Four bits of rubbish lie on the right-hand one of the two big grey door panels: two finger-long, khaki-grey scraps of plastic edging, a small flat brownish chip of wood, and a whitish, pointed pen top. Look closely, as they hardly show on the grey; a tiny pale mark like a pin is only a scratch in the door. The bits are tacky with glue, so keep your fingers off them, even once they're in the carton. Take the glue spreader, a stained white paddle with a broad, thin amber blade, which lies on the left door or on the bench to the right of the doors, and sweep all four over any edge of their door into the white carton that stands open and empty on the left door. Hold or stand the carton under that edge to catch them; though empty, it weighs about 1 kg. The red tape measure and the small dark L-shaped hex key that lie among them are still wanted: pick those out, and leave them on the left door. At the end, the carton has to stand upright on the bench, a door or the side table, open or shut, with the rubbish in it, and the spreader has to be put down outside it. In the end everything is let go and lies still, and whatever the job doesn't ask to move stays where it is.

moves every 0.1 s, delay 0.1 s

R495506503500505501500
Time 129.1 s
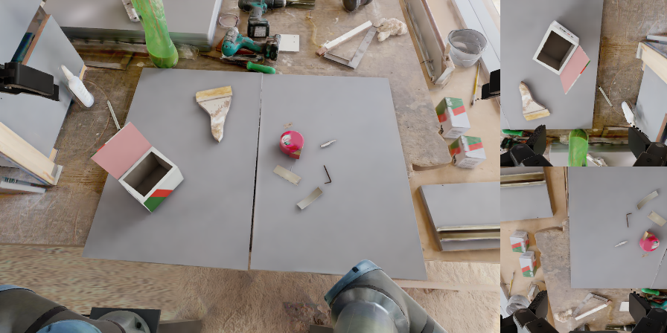C562 R595585323503588547400500506088 L413589332501589546400497506088

R491513506499511503500
R480526512499522506500
R475535516498529508500
R468543520498535509500
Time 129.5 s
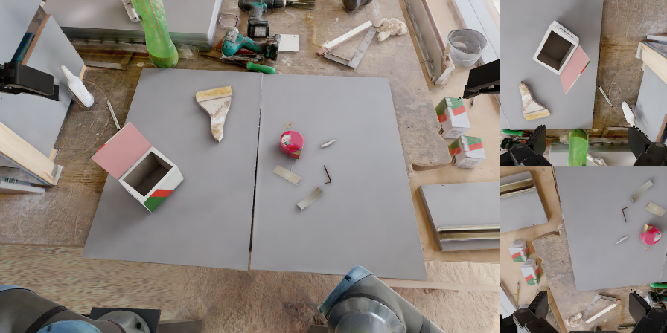C562 R591591326507589546403495524088 L413589332501589546400497506088

R467544521497536509500
R465546521498537509500
R466545521498537510500
R466546521498537510500
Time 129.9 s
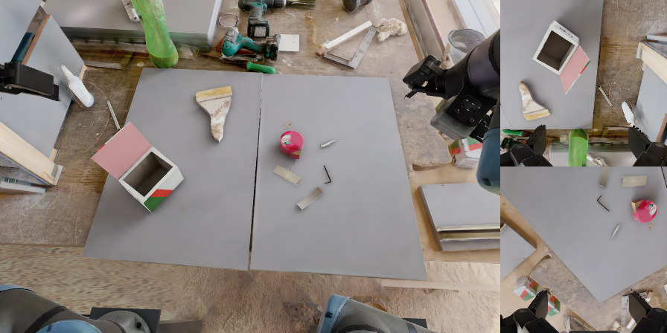C562 R579607334516591538426486565088 L413589332501589546400497506088

R466545521497537510500
R466546521497537509500
R466544522498537509500
R466545522498537509500
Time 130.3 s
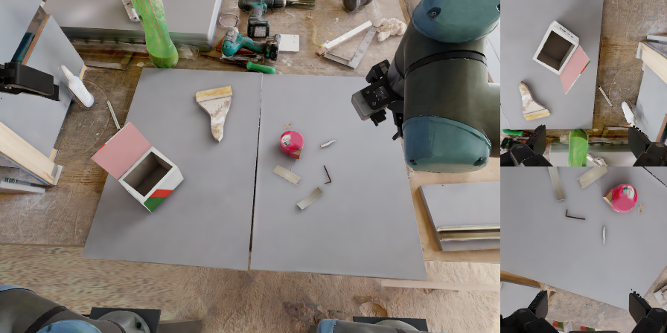C562 R567624341520594526466481592088 L413589332501589546400497506088

R465544522498538510500
R466544521498538510500
R465545521498537510500
R465545521498537510500
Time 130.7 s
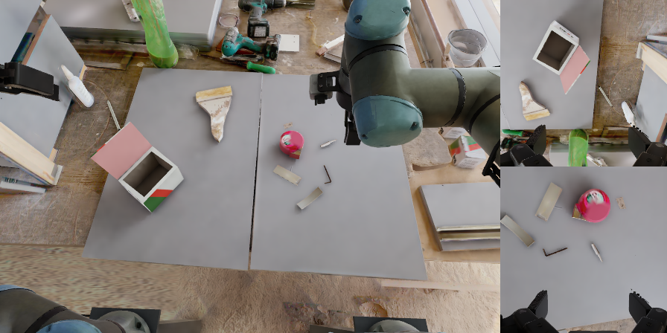C562 R554640350518597515516483597088 L413589332501589546400497506088

R464545522497537510500
R465544521497537509500
R465545521497537509500
R466543520498536509500
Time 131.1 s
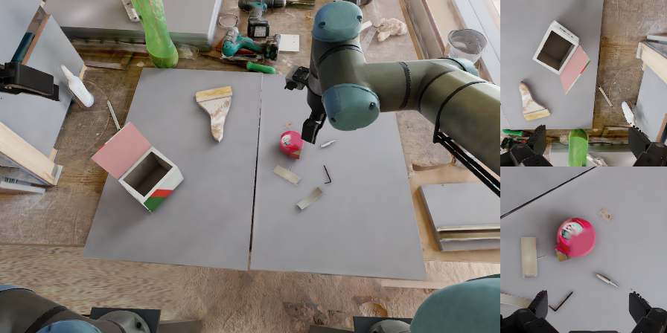C562 R541657357510599504560490579088 L413589332501589546400497506088

R468541520498534509500
R476530515499525507500
R483522511499518505500
R492509505500508502500
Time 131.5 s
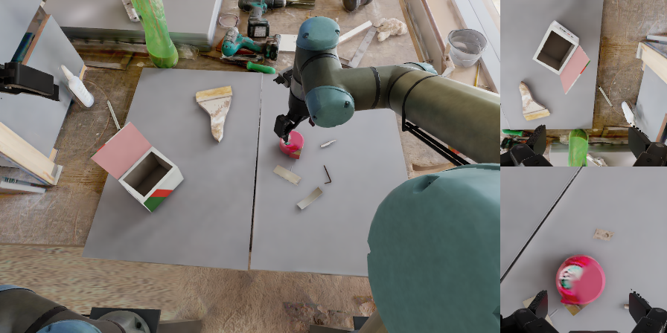C562 R531670364501600500587499550088 L413589332501589546400497506088

R496504502500503500500
hold
hold
hold
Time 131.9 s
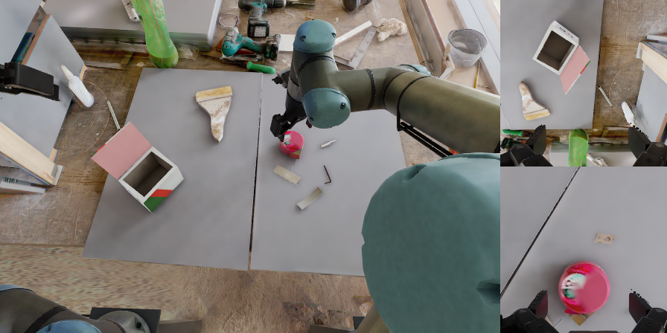C562 R530672365500600500589500546088 L413589332501589546400497506088

hold
R498506500
R497512499
R498523498
R499529498
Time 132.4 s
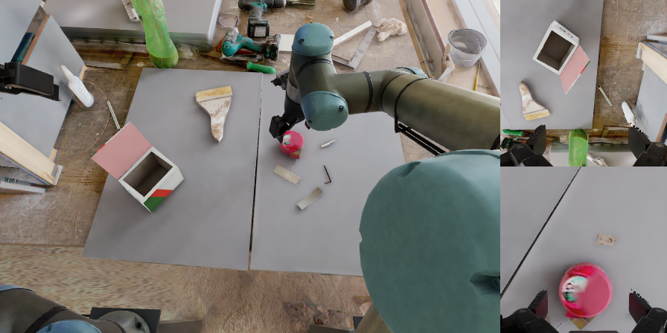C562 R529674365500600501589500546088 L413589332501589546400497506088

R500526498
R500519499
R500510499
R500505499
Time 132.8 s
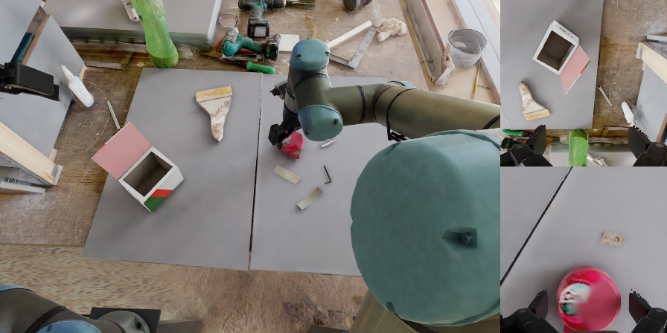C562 R529682365500600501589500546088 L413589332501589546400497506088

R500501499499500500460
R500501499499500500460
R500501500500500500460
R500501500500500500460
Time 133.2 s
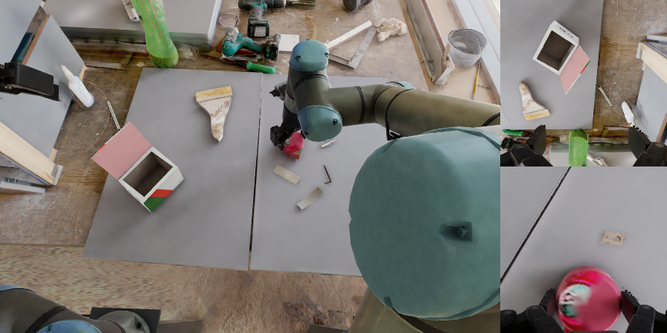C562 R529683364500600500589500546072 L413589332501589546400497506088

R500501499500500500460
R500501499499500500460
R500501499499500500460
R500493499
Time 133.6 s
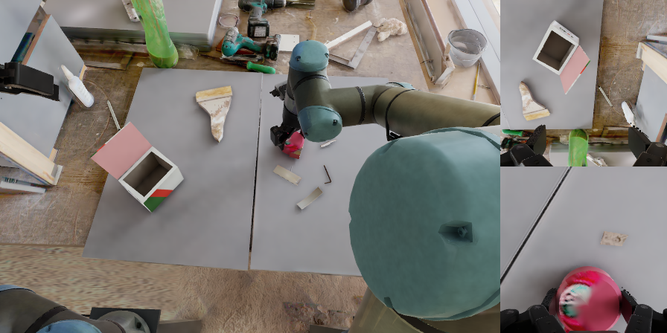C562 R529683365500600500589500546070 L413589332501589546400497506088

R500485499
R493472495
R486464491
R468473477501502500490
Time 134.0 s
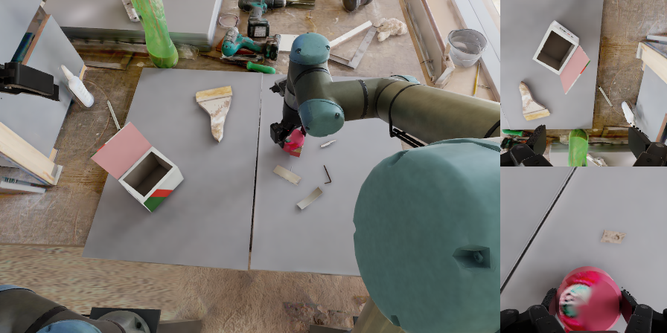C562 R528677363500600499589500546070 L413589332501589546400497506088

R456486467501504500490
R447498458500505500490
R447498459500504500490
R447498458500504500490
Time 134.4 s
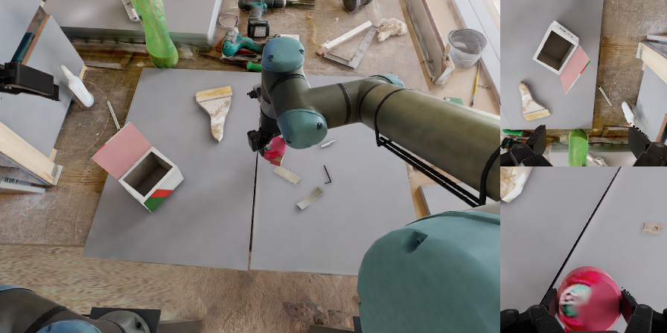C562 R512672352500600500591500542070 L413589332501589546400497506088

R446498458500504501490
R448500460500505501490
R448503460500504500490
R465517473
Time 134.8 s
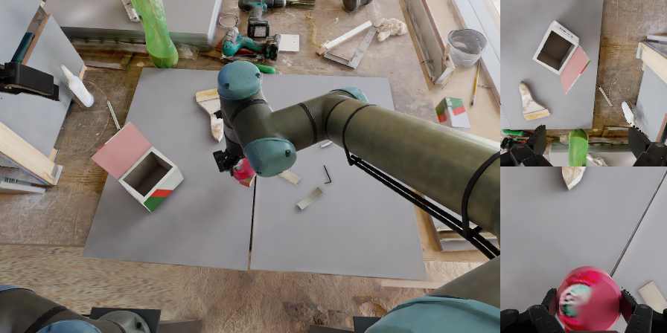C562 R492672337500600500593501537070 L413589332501589546400497506088

R481531485
R496531497
R498522498
R500510500
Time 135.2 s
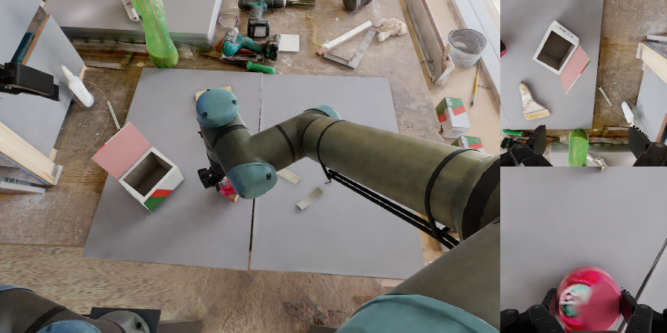C562 R485680331500600500593500536070 L413589332501589546400497506088

R500505500
hold
hold
R500500500500501500518
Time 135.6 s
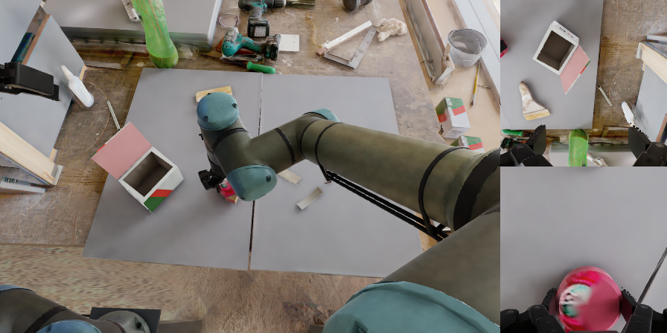C562 R485682331500600500593500536070 L413589332501589546400497506088

R500500500500501500518
R500499500500501500518
R500498500500500500515
R500490500
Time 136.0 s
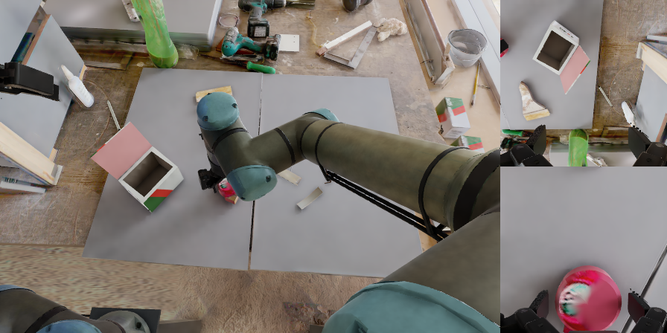C562 R485682331500600500594500535087 L413589332501589546400497506088

R500481500
R512470502
R524465502
R548475505
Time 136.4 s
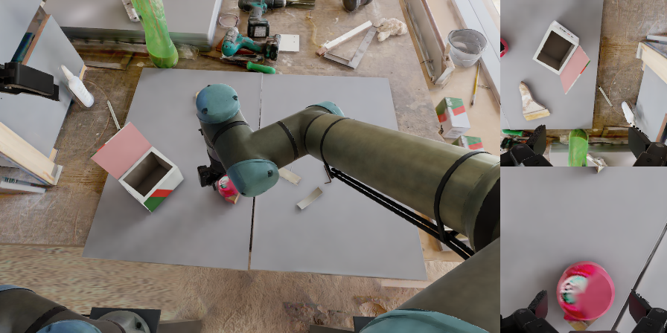C562 R487675331500600500594500535088 L413589332501589546400497506088

R562490505
R573501506500502500485
R573502506501504500485
R572504506501505500468
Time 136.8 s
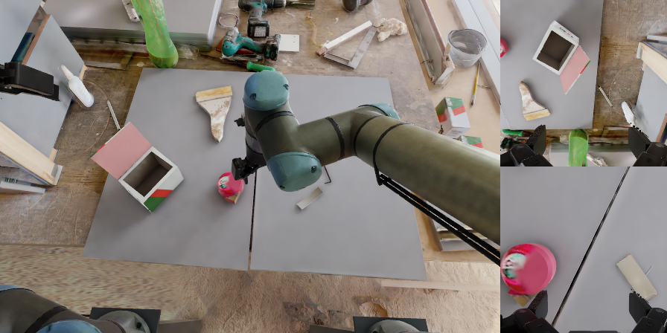C562 R509671332500600500594500534081 L413589332501589546400497506088

R572504507500505500482
R572504507500505500467
R573504506500506500481
R563510505500505500473
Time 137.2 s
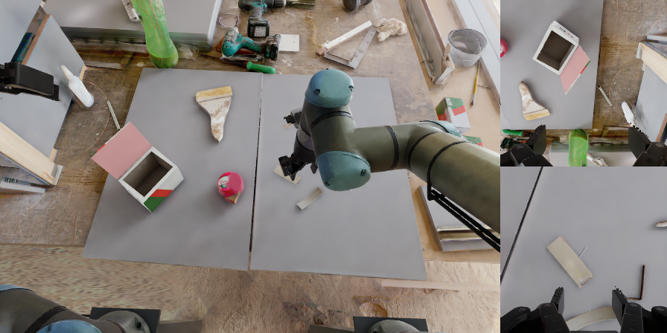C562 R536673334500600500596500528049 L413589332501589546400497506088

R553516504500505500487
R529521503500502500490
R513521501
R501513500
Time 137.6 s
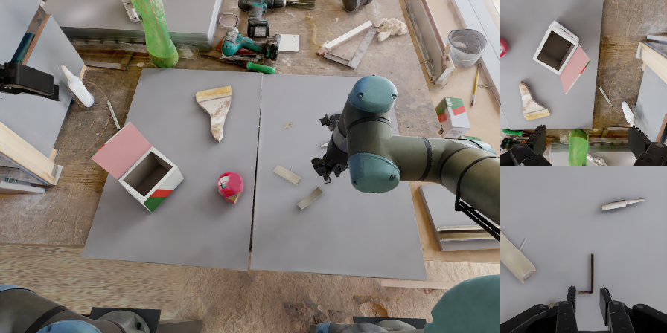C562 R553679335500600500597500523029 L413589332501589546400497506088

R500506499
R500500500
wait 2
R500501500
hold
R500502500
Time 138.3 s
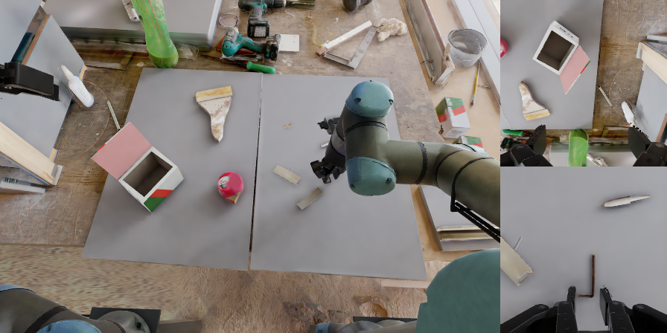C562 R553681335500600500597500524029 L413589332501589546400497506088

R499503499
R499504499
R499504499500499500500
R499503499
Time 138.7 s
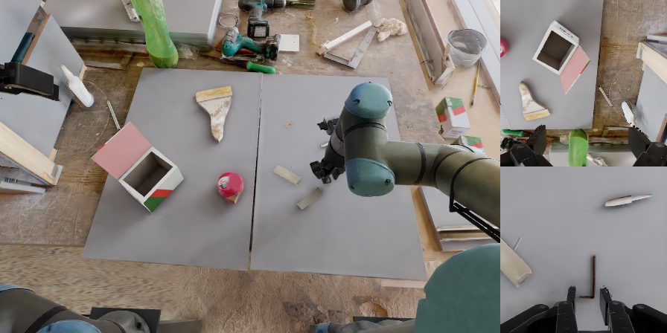C562 R552682335500600500597500524029 L413589332501589546400497506088

R499503499
R499503499
R499503499
R499503500
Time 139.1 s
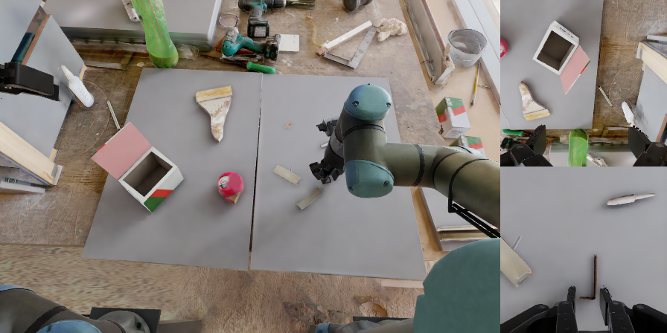C562 R552683335500600500597500524029 L413589332501589546400497506088

R500503500
R500504500
R500503499
R500503500
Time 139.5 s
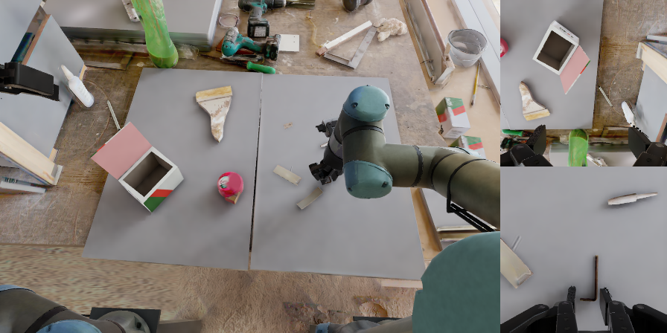C562 R552684335500600500597500524029 L413589332501589546400497506088

R500503500
R500503500
hold
hold
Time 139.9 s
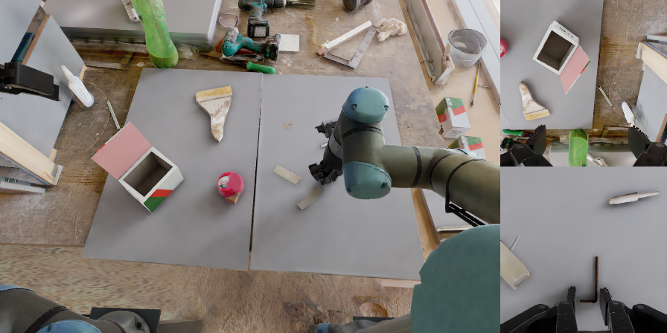C562 R552685335500600500597500524029 L413589332501589546400497506088

hold
R500502500
hold
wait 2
R500501500
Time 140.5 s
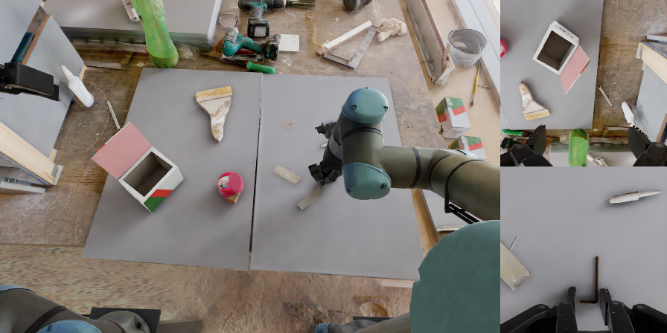C562 R552686335500600500597500524029 L413589332501589546400497506088

hold
hold
R500501500
hold
R500502500
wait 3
R500501500
hold
hold
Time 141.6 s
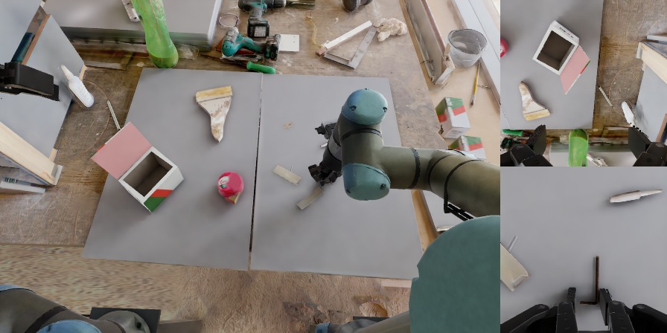C562 R552686335500600500597500524029 L413589332501589546400497506088

R500501499
hold
R500500500
R500500500
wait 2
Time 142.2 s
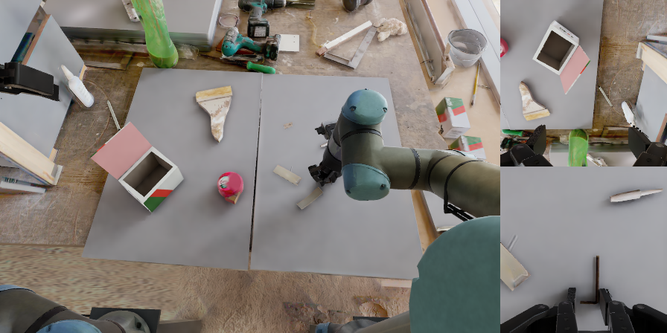C562 R552686335500600500597500524029 L413589332501589546400497506088

hold
hold
R500501501500500500472
R500501501500500500472
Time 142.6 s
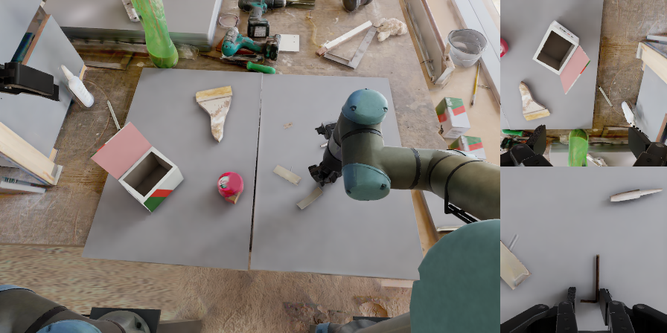C562 R552686335500600500597500524029 L413589332501589546400497506088

R500500501500500500472
R500499501500500500481
R500489501500500500481
R500480501501500500481
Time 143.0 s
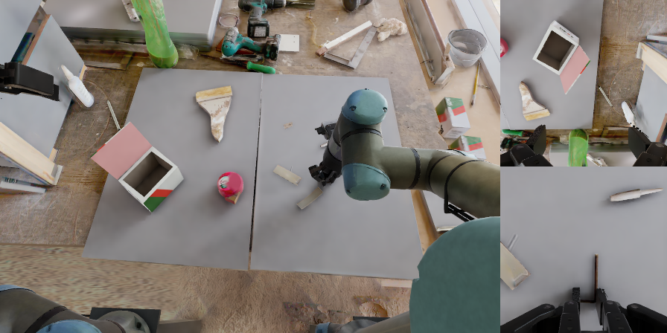C562 R552686335500600500597500524020 L413589332501589546400497506088

R485469504
R470467508
R446477514
R435490516500501500490
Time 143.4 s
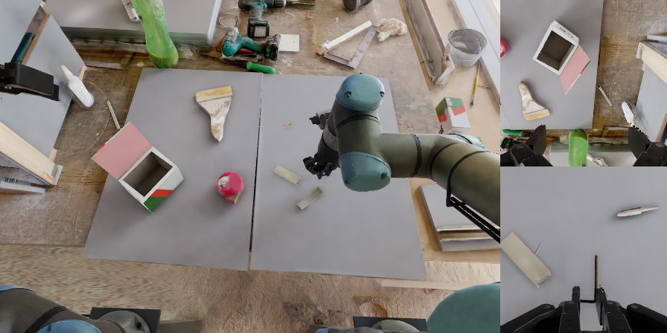C562 R545676337500600500597500524020 L413589332501589546400497506088

R426499517
R426499517500502500490
R426499517
R426499518
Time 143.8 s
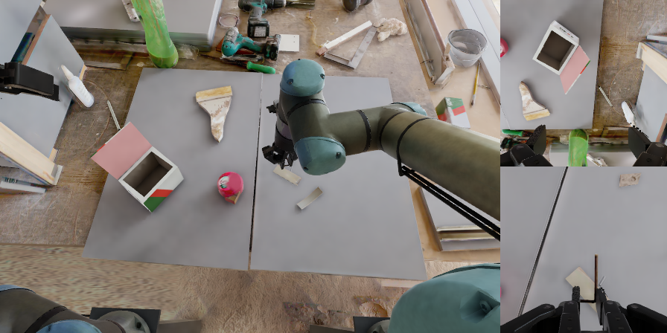C562 R519675343500600501597500523020 L413589332501589546400497506088

R427500518500501500490
R427501518
R448517512500502500490
R468531507
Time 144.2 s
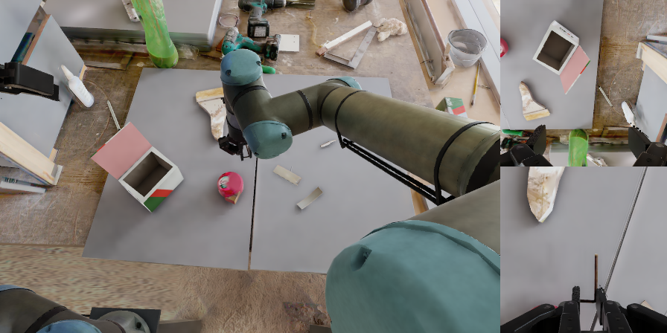C562 R493675350500600501598500522020 L413589332501589546400497506088

R490533502
R495523500
R500510500
R500505500
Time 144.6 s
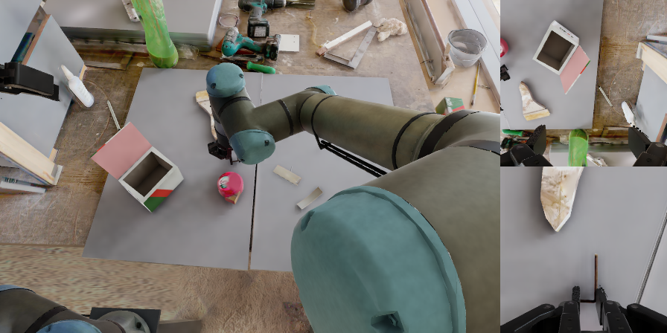C562 R488685352500600501598500521020 L413589332501589546400497506088

hold
hold
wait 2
R500500500500500500517
R500500500500500500517
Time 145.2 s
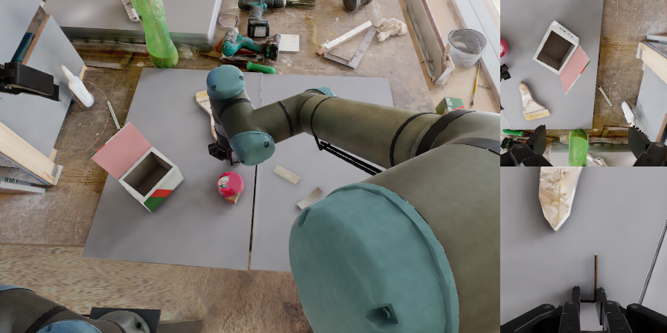C562 R488685352500600501598500521020 L413589332501589546400497506088

R500499500500500500517
R500498500500500500510
R500490500
R500482500
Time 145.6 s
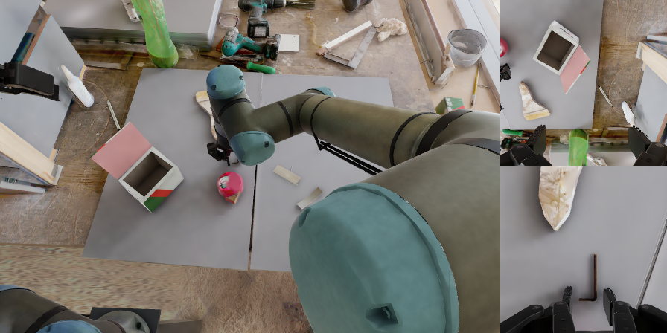C562 R488685352500600500598499521037 L413589332501589546400497506088

R499465503502500501500
R498454505503500501500
R490456522516502504523
R482467537527503506523
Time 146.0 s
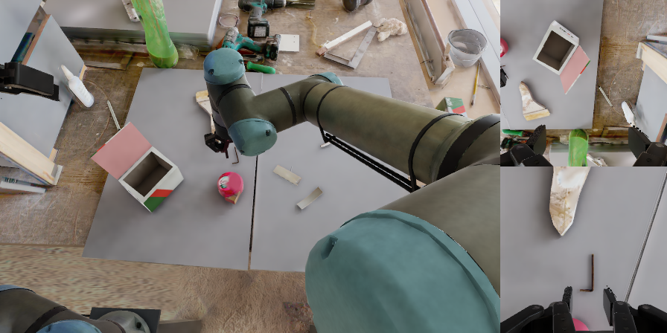C562 R487673354499600504598500521037 L413589332501589546400497506088

R477486547535504507534
R477496548535503506523
R478511545533503506513
R479517542531503505500
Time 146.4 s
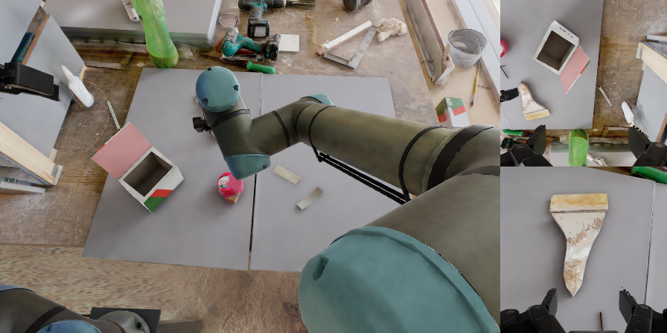C562 R479667371493589545599500516071 L413589332501589546400497506088

R485517530523503504500
R490513521516502503500
R496506509507501501500
R498504503
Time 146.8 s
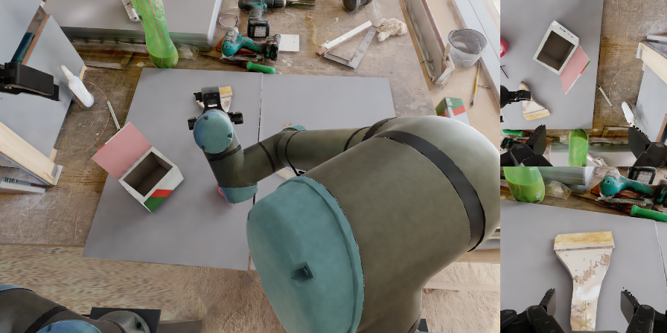C562 R474672382491572568599500513073 L413589332501589546400497506088

hold
hold
hold
R498507500
R497514500
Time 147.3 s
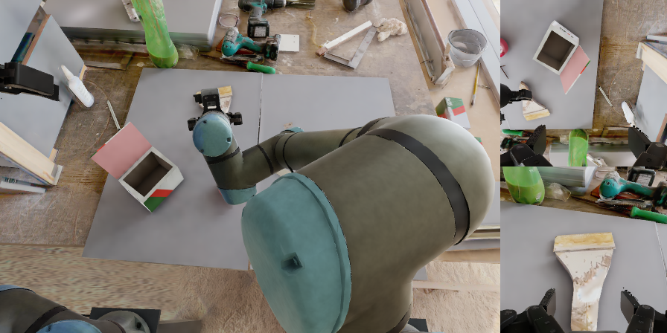C562 R474673382492572569599500513073 L413589332501589546400497506088

R497525501
R498530501
R499526501
R499518500
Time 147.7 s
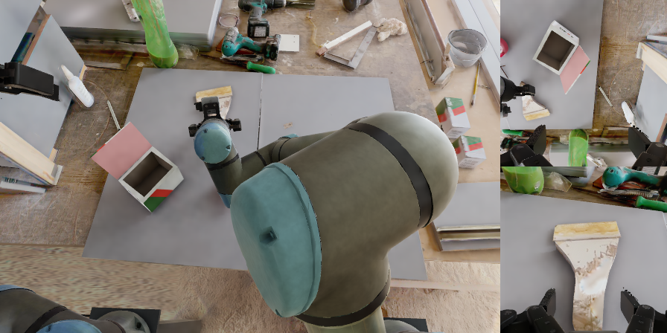C562 R473682382491572569599500513073 L413589332501589546400497506088

R500508500
R500504500
R500500500500500500460
R500500500500500500460
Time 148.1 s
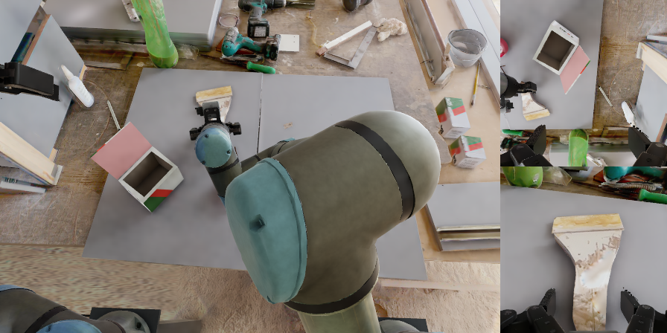C562 R473685382491572569599500513073 L413589332501589546400497506088

R500500500500500500460
R500500500500500500460
R500500500500500500460
R500500500500500500460
